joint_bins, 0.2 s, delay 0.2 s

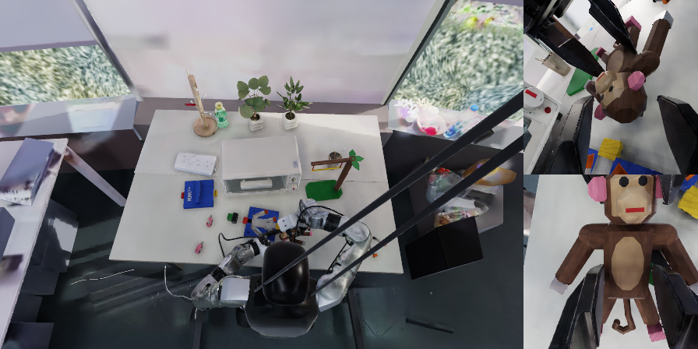R joints -97 -51 83 -13 30 43 69, 242 -61 76, -19 16 -97, 92 37 -11, 32. L joints -4 40 -27 -27 13 -7 -24, 217 -6 68, 48 -85 -20, -72 -26 -64, 44. Camera -84 47 1137, 47 3 -88, 5 -100 -1

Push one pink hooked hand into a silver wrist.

128 128 128 129 127 126 129 0 146 137 143 124 115 123 131 137
